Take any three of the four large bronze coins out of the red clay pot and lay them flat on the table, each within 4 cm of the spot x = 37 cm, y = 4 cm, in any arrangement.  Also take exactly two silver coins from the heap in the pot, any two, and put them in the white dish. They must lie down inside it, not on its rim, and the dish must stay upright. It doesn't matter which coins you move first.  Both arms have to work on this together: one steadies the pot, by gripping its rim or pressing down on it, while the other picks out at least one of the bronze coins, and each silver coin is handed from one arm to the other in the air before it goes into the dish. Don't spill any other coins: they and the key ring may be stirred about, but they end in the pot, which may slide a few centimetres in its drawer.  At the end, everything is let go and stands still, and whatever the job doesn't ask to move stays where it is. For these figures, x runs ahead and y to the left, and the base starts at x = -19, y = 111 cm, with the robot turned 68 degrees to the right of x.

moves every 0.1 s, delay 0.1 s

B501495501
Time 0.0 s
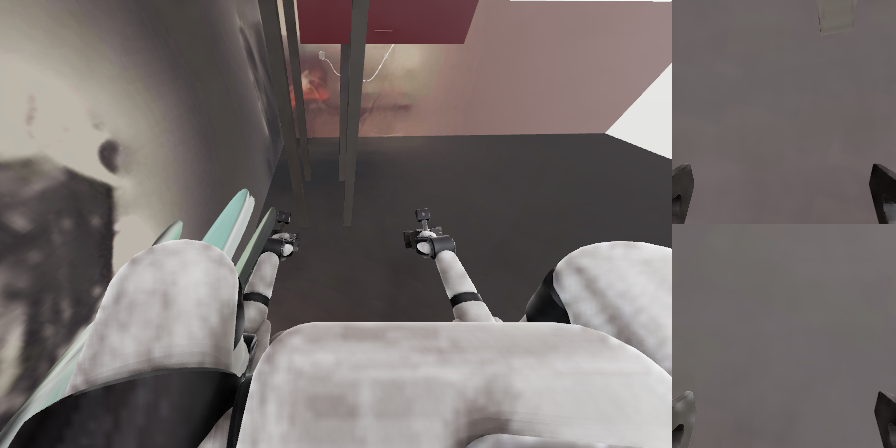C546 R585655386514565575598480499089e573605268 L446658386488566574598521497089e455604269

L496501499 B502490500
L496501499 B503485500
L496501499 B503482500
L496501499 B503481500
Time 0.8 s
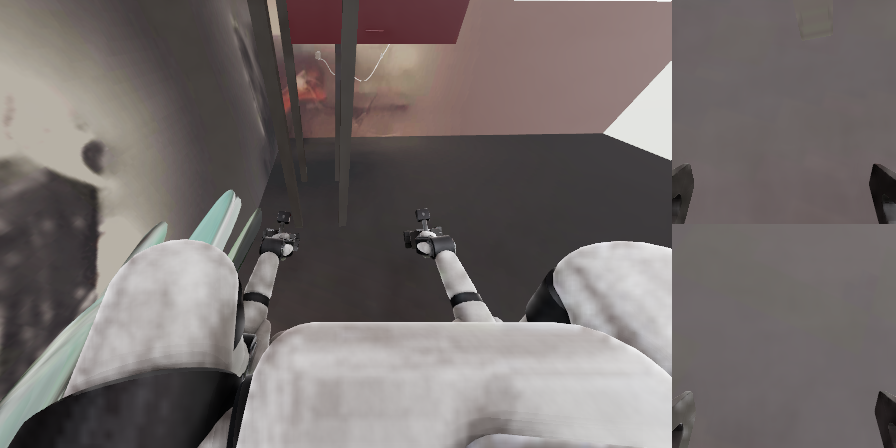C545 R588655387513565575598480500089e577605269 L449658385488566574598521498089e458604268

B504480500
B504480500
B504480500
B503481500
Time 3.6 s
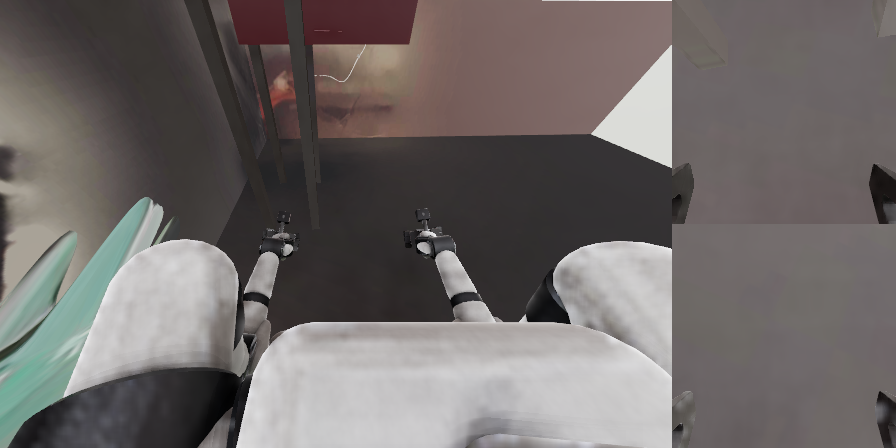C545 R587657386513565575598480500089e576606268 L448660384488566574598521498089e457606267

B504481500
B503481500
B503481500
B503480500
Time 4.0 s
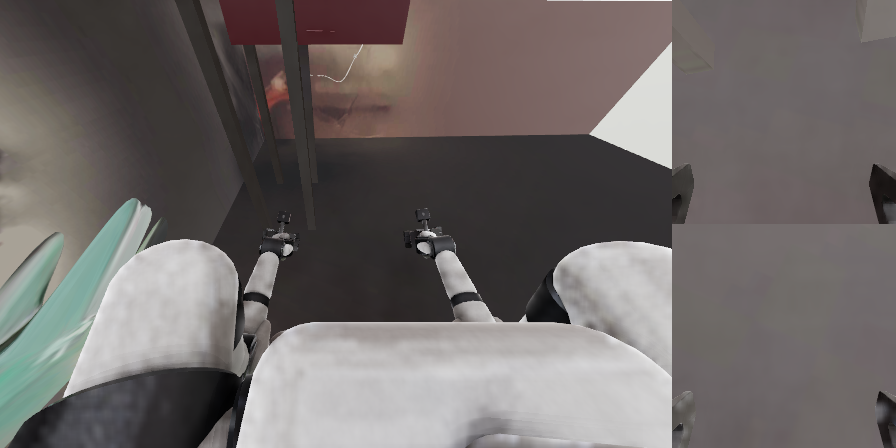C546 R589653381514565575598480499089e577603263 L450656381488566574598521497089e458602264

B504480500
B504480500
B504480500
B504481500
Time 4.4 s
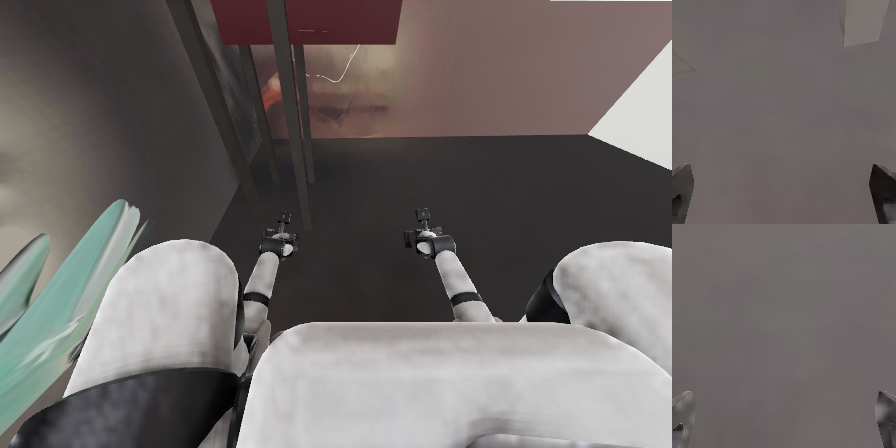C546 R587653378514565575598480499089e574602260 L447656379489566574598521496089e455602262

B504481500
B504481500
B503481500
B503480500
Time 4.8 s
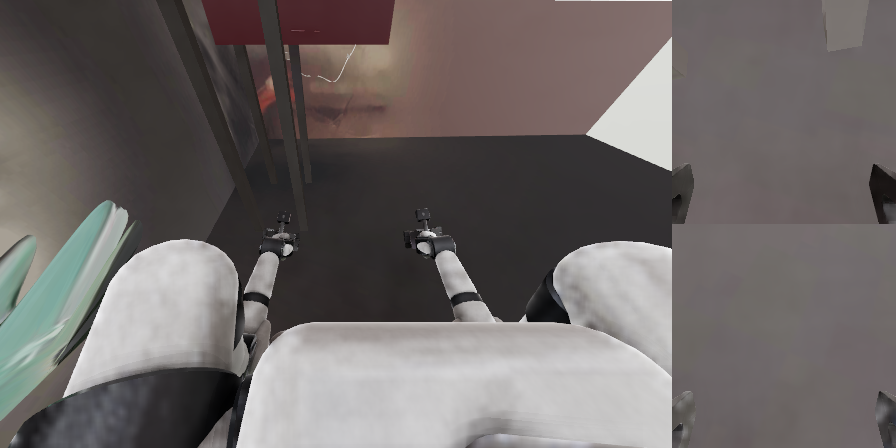C545 R586651388514565575598480499089e573600270 L447654388488566574598521497089e455600271

B503480500
B504480500
B504480500
B504481500
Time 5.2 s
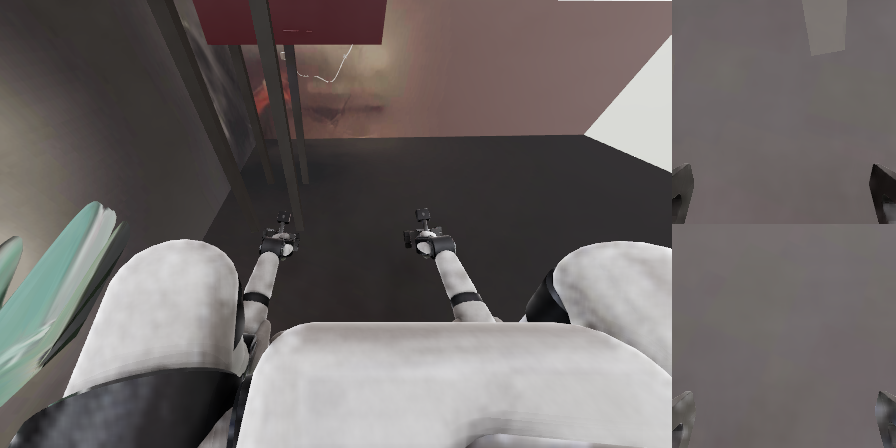C547 R585657383513565575598480500089e573606265 L446660382488566574598521497089e455606265

B504481500
B504481500
B504481500
B503480500
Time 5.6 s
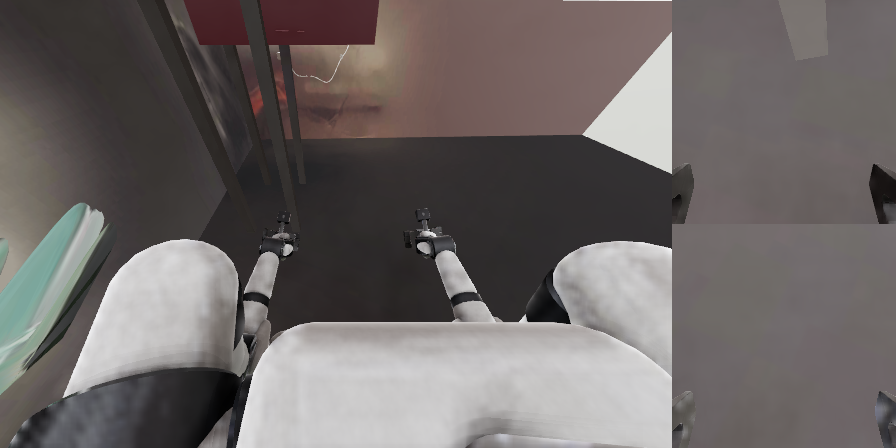C546 R584658386514565575598480500089e572608268 L445661385488566574598521497089e453607268

B503480500
B503480500
B504480500
B504481500
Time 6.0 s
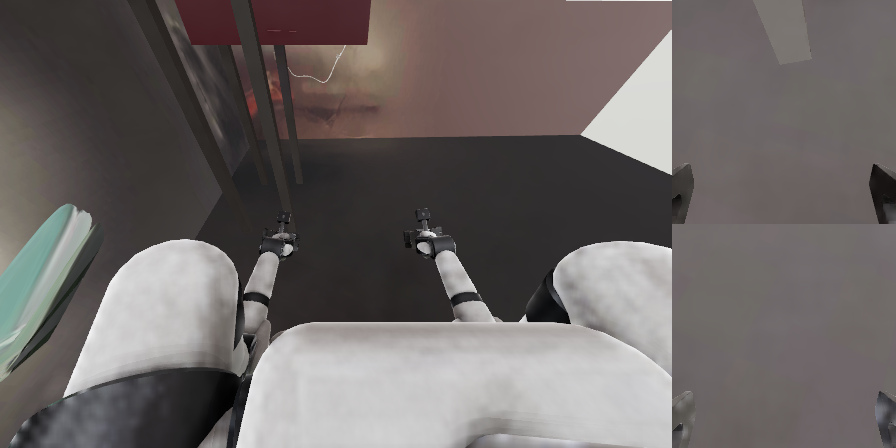C545 R581657386515565575598480498089e568607268 L442660387489566574598521496089e449606270

B504481500
B504481500
B503485500
B502490500
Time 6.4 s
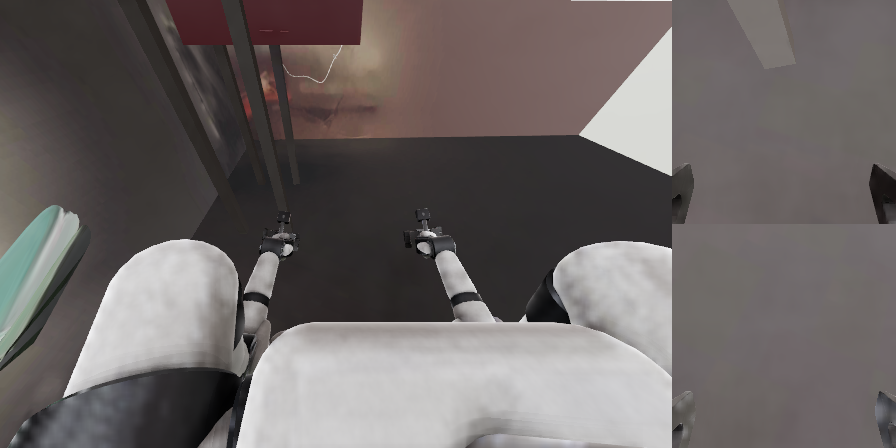C546 R585653386514565575598480499089e572602268 L446656386488566574598521497089e453602269

B501495500
hold
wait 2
R500493500e500493500 L499493500e500493500
R500487500e500486500 L500486500e500486500
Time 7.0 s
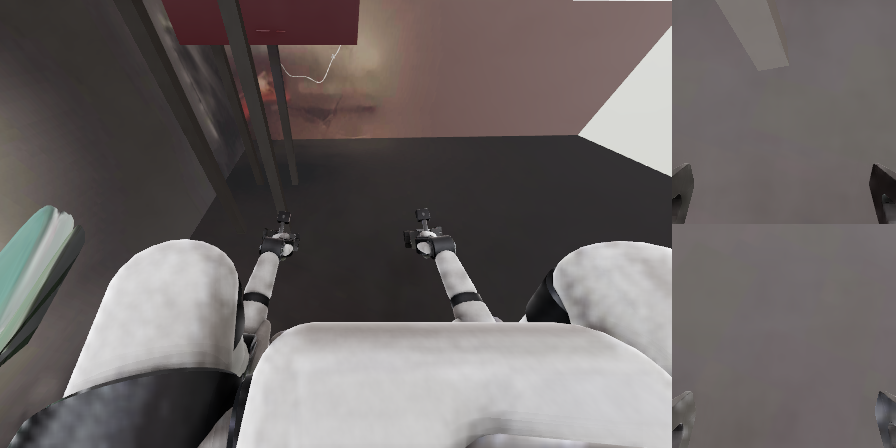C545 R583653388514565575598480500089e571601270 L444656387488566574598521497089e452601270

R500481500e500481500 L500481501e500480501
R500478501e500479500 L500478501e500478501
R500478500e500478500 L500477500e500478500
R500477500e500478500 L500477500e500478500
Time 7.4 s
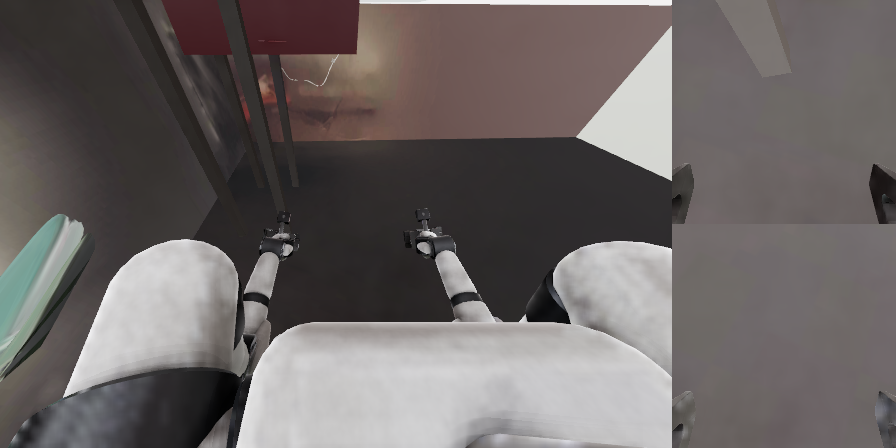C545 R585651387514565575598480500089e574600270 L446654386488566574598521497089e455600269

R500477500e500478500 L500478501e500478501
R500478500e500478500 L500478501e500478501
R500477501e500478500 L500477500e500478500
R500477501e500478500 L500477500e500478500
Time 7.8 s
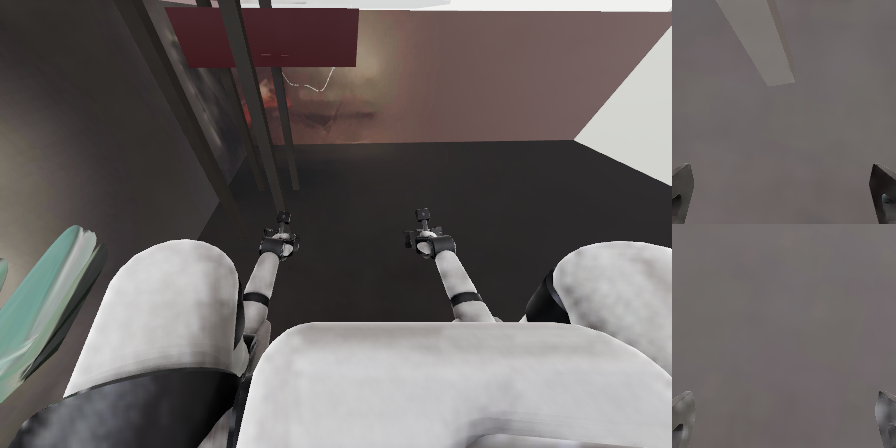C546 R585651385513565575598480500089e574600267 L446654384488566574598521498089e455600267

R499478500e500478500 L500478500e500477500
R499478500e500478500 L500477501e500477501
R500478500e500478500 L499477501e500477501
R500478500e500478500 L500477501e500478500
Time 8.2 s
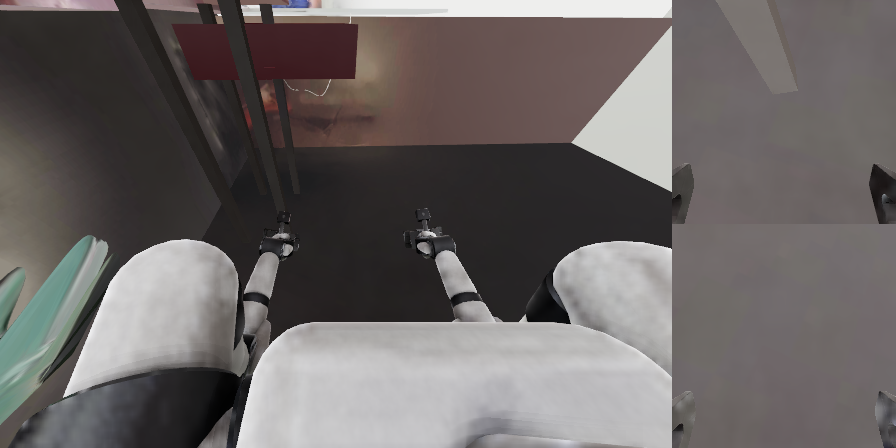C545 R585651386513565575598480500089e574600268 L446654384487566574598521498089e455599267

R500478500e500478500 L500477500e500478500
R500478500e500478500 L500477500e500478500
R500477500e500478500 L500478500e500478500
R500477501e500478500 L500477501e500477501
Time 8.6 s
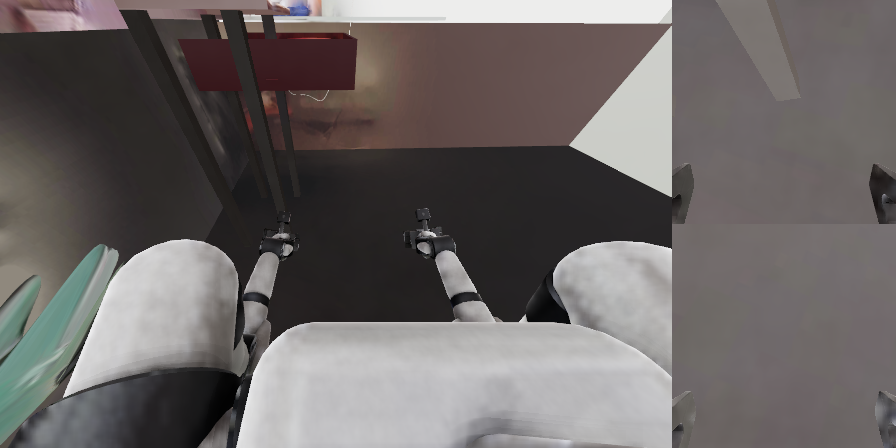C546 R585654387514565575598480499089e573603269 L446657387488566574598521497089e454603270

R500478501e500478500 L500478501e500477501
R500478500e500478500 L500478501e500478500
R500477500e500478500 L500477500e500478500
R500477500e500478500 L500477500e500478500
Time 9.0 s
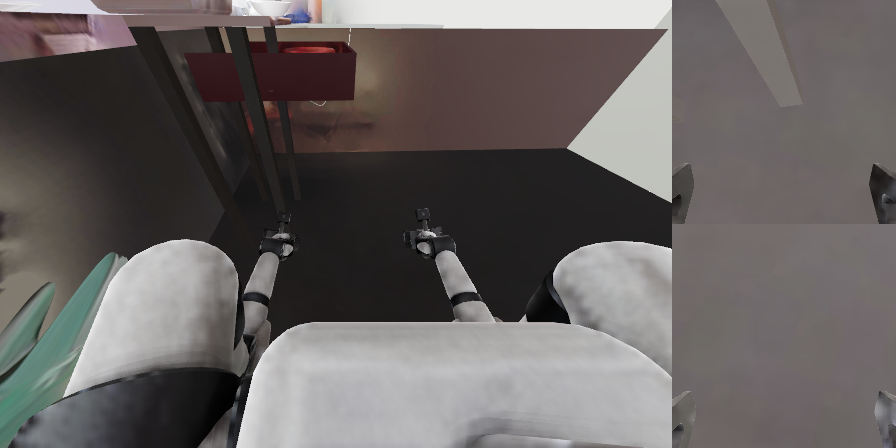C545 R586652388512565575598480501089e576601270 L446655385487566574598521499089e457601268

R499477501e500477500 L500477500e500477500
R499477501e500478500 L500477501e500477501
R500477500e500478500 L500477501e500478501
R500478500e500478500 L500477501e500478500
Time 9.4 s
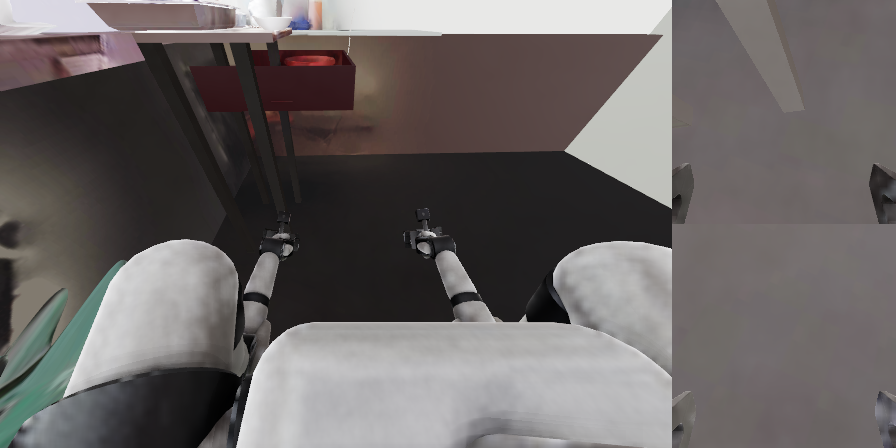C545 R584652389514565575598480500089e572601271 L445655388488566574598521497089e454601271

R500478500e500478500 L500478500e500478500
R500477501e500478500 L500478500e500478500
R500477501e500478500 L500477500e500478500
R500478500e500478500 L500477501e500477501
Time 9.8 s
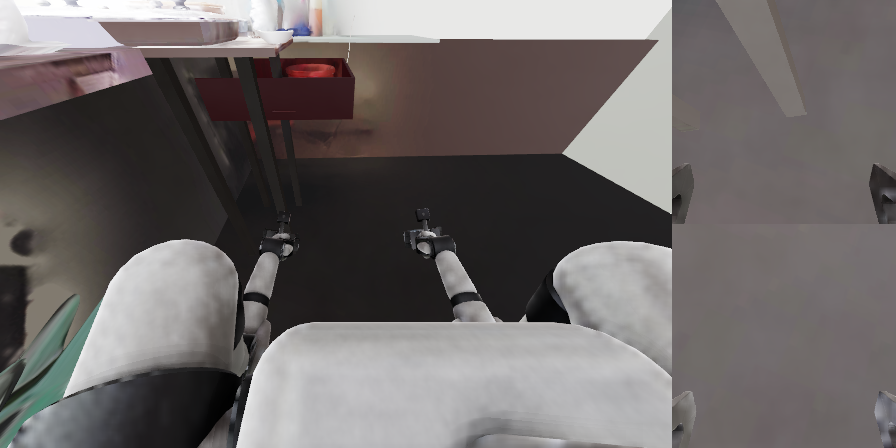C546 R585656385514565575598480500089e573605267 L446659384488566574598521497089e455605267

R500478500e500478500 L500477501e500477501
R500478500e500478500 L500477501e500477500
R500478500e500478500 L500477500e500478500
R500477500e500478500 L500478500e500478500
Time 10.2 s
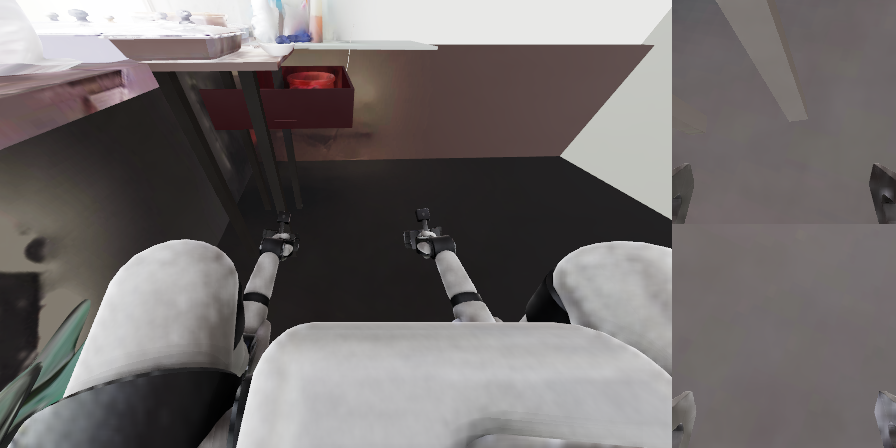C546 R586651385513565575598480500089e574601267 L447654384488566574598521497089e456600267

R500477501e500478500 L500478500e500478500
R500477501e500478500 L500477501e500478501
R500478500e500478500 L500477501e500477501
R500478500e500478500 L500477501e500477500
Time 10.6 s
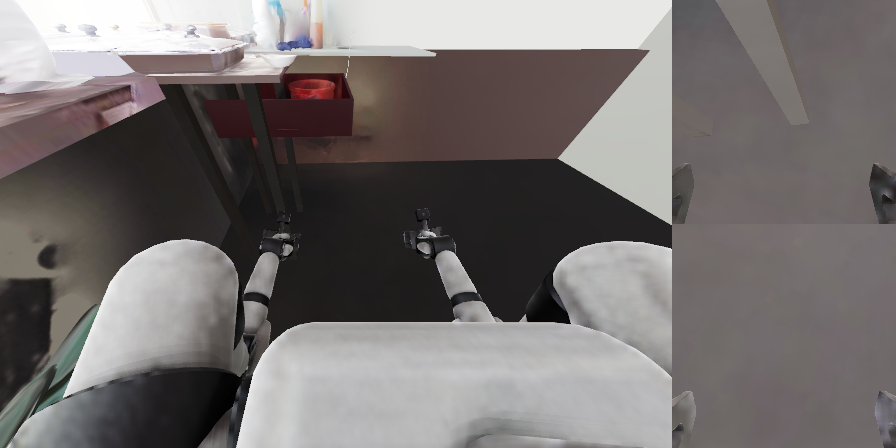C545 R587651389514565575598480499089e575600271 L448654388488566574598521497089e456600271

R500478500e500478500 L499477500e500478500
R500477500e500478500 L500477500e500478500
R500477500e500478500 L500478500e500478500
R500477501e500477500 L500477501e500477501
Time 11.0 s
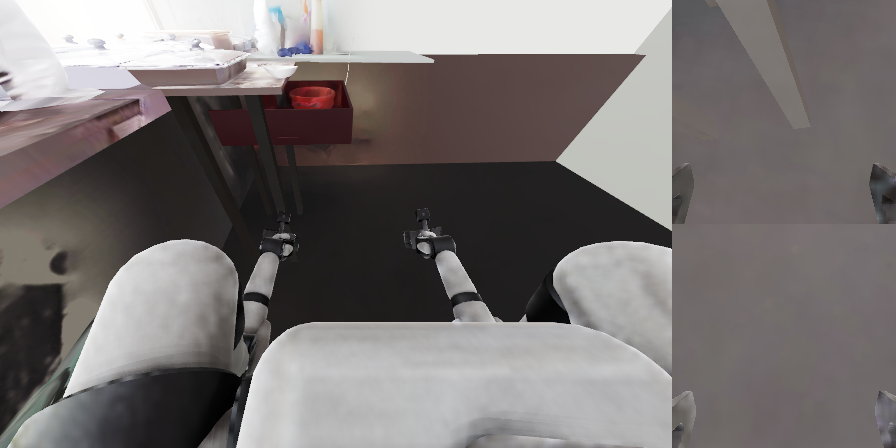C546 R590654384513565575598480500089e579604266 L451657383488566574598521498089e460603266

R500477501e500477501 L500477501e500478501
R500477501e500478500 L500477501e500478500
R499478500e500478500 L500478500e500478500
R499478500e500478500 L500478500e500478500
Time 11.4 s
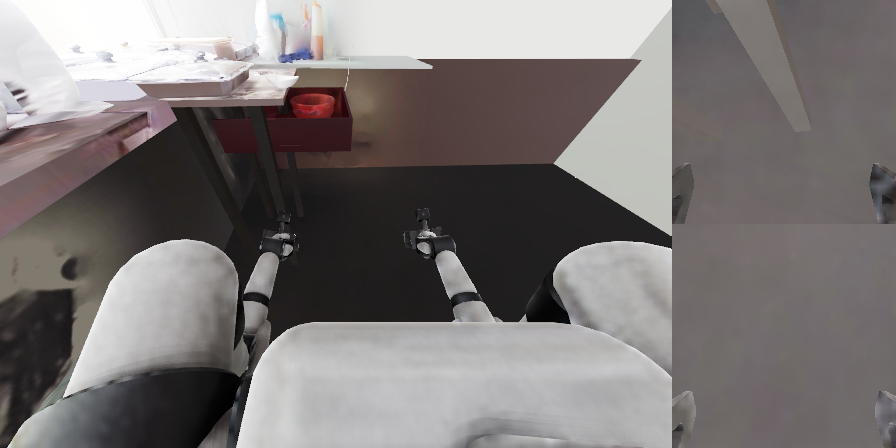C546 R582653387514565575598480500089e570602269 L442656387488566574598521497089e451602270

R500479500e500479500 L500479501e500479500
R501486500e500486500 L500486501e500486501
R500493500e500493500 L500492500e500493500
R500497501e500498500 L499497500e500498500
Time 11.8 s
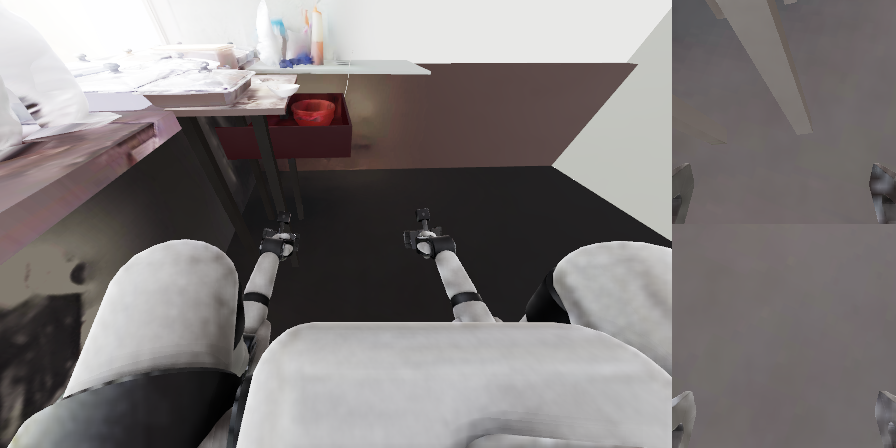C546 R584655385513565575598480500089e572604267 L445658384488566574598521498089e454604267

Re500499500 Le500499500
Re500499500 Le499499500
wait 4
R499493500e500492500 L501492500e500492500
R500485500e500485500 L500485500e500485500
R500479500e500480500 L500480500e500480500
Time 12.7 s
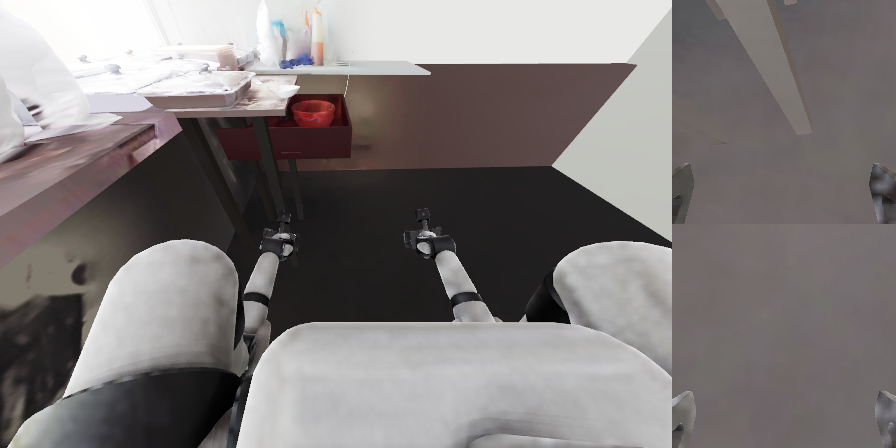C546 R587652383514565575598480500089e575601265 L448655382488566574598521497089e456600265

R500478500e500479500 L500479500e500478500
R500479500e500478500 L500478500e500478500
R500479500e500478500 L500478500e500478500
R500478500e500478500 L500478500e500478500
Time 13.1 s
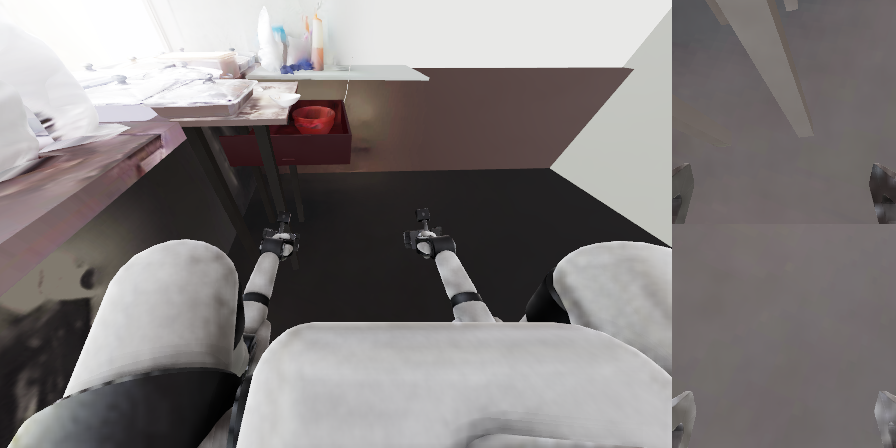C546 R587653386513565575598480501089e576602268 L447656383487566574598521498089e457602267

R500477500e500478500 L500478500e500478500
R500478500e500478500 L500478500e500478500
R500478500e500478500 L500478500e500478500
R500478500e500478500 L500478500e500478500
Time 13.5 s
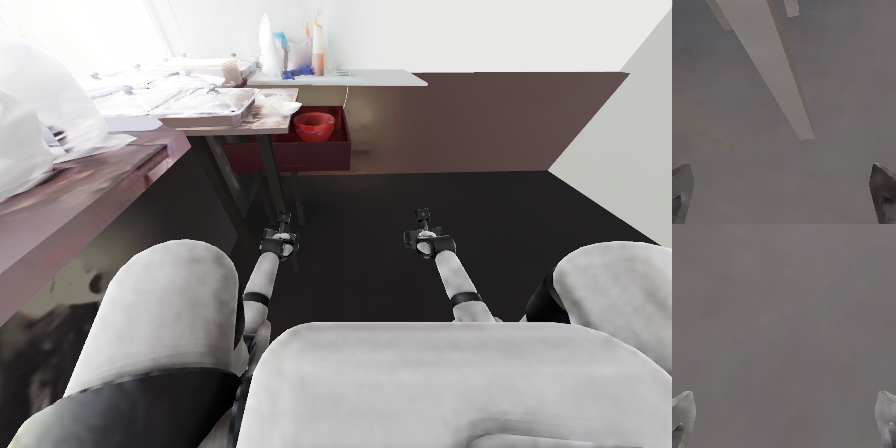C545 R590651387513565575598480500089e579600269 L451654385487566574598521498089e460599268

R500478500e500478500 L500478500e500478500
R500478500e500478500 L500478500e500478500
R500478500e500478500 L500478500e500478500
R500478500e500478500 L500478500e500478500
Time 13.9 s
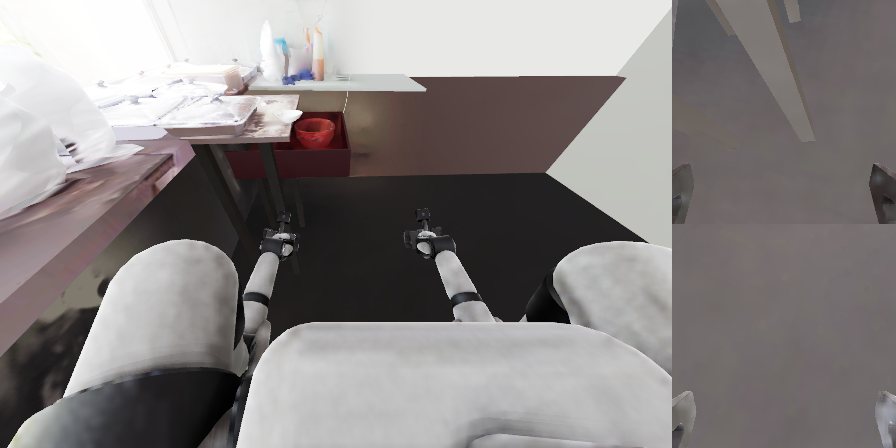C546 R585653384513565575598480500089e573602266 L446656383488566574598521498089e455602266

R500478500e500478500 L500478500e500477500
R500478500e500478500 L501478500e500477500
R500478500e500478500 L500478500e500477500
R500478500e500478500 L499477500e500478500
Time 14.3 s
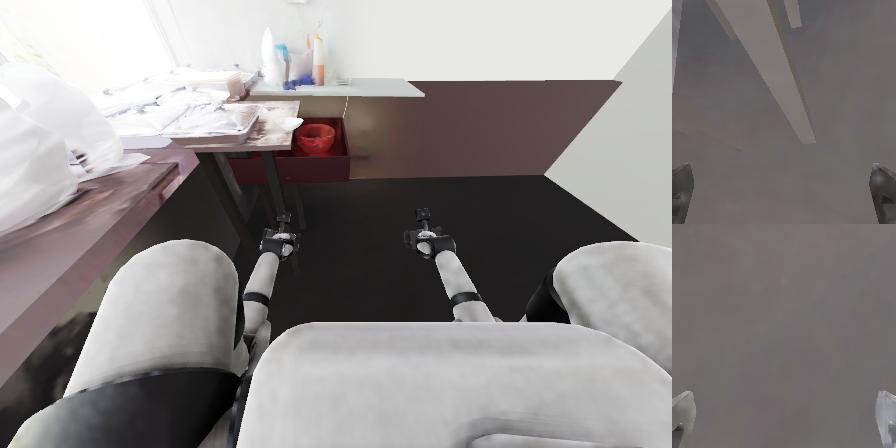C545 R584652389513565575598480500089e573601271 L445655388488566574598521497089e454601271

R500478500e500478500 L499477500e500478500
R500478500e500478500 L501478500e500478500
R500478500e500478500 L501479500e500478500
R500477500e500478500 L500478500e500478500
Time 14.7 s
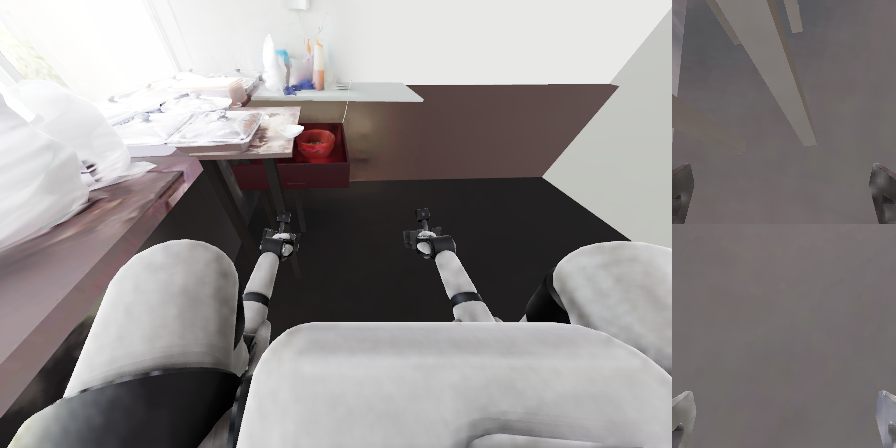C546 R584652386513565575598480500089e572602268 L445655385488566574598521497089e453601268

R500478500e500478500 L499477500e500478500
R500478500e500478500 L499478500e500478500
R500478500e500478500 L500478500e500478500
R500478500e500478500 L501478500e500477500
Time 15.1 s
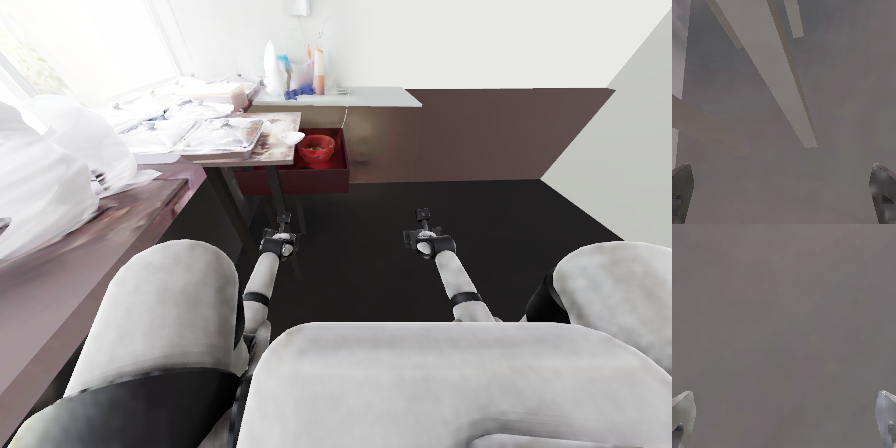C545 R582651385514565575598480499089e569600267 L443654385489566574598521496089e450599268

R500478500e500478500 L500478500e500477500
R501478500e500478500 L499478500e500478500
R501478500e500478500 L500478500e500478500
R500478500e500478500 L500478500e500478500
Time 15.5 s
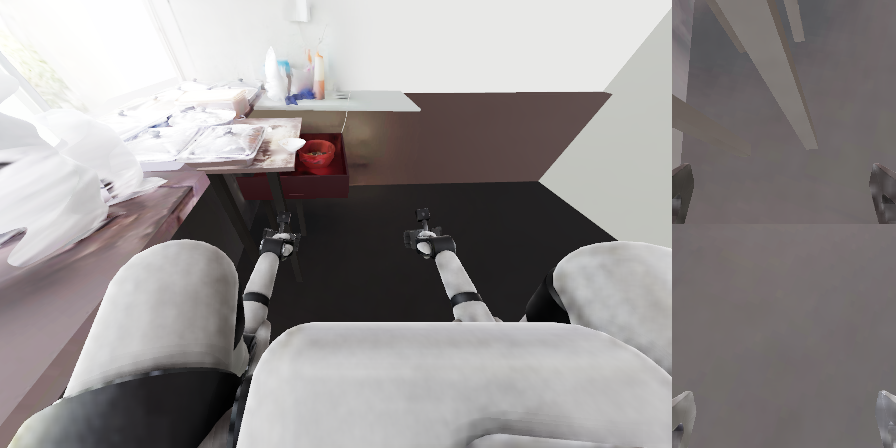C546 R582649384513565575598480500089e570598266 L443652382488566574598521497089e452598266

R500477500e500478500 L500477500e500477500
R500477500e500478500 L500478500e500478500
R500478500e500478500 L500478500e500478500
R500479500e500478500 L500478500e500478500
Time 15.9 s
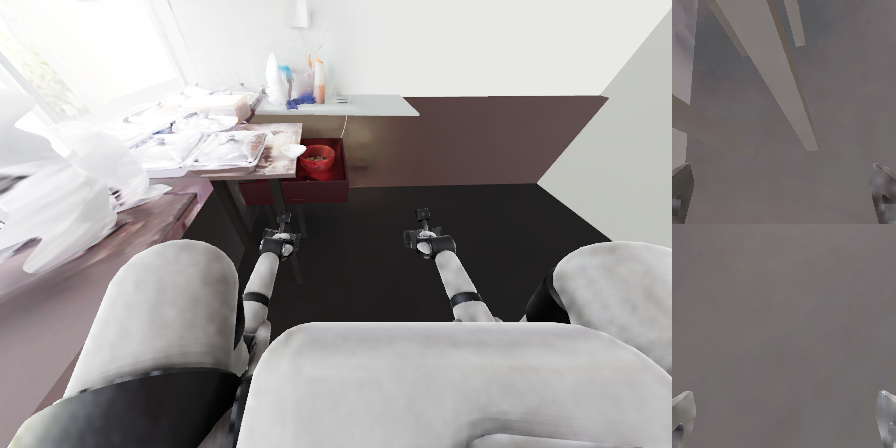C545 R584652383514565575598480499089e572601265 L445655383488566574598521497089e453601266

R500478500e500478500 L500478500e500478500
R500477500e500478500 L500478500e500478500
R500478500e500478500 L500478500e500477500
R501478500e500478500 L500478500e500478500
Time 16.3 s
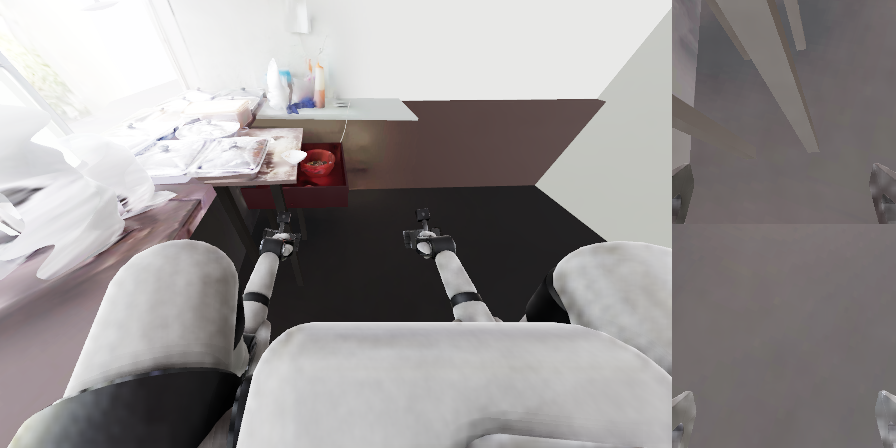C546 R587652386513565575598480500089e576601268 L448655384487566574598521498089e457601267

R501478500e500478500 L500477500e500478500
R500478500e500478500 L500478500e500478500
R500478500e500478500 L500478500e500477500
R500478500e500478500 L500478500e500477500
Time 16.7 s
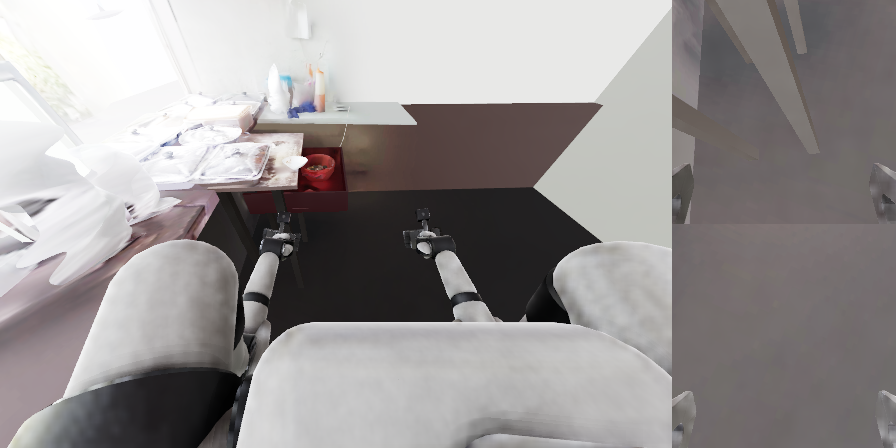C545 R584651385514565575598480499089e572600267 L445654384488566574598521497089e453600267

R500478500e500478500 L500478500e500478500
R500477500e500478500 L499478500e500478500
R500478500e500478500 L499477500e500478500
R500480500e500479500 L500479500e500479500
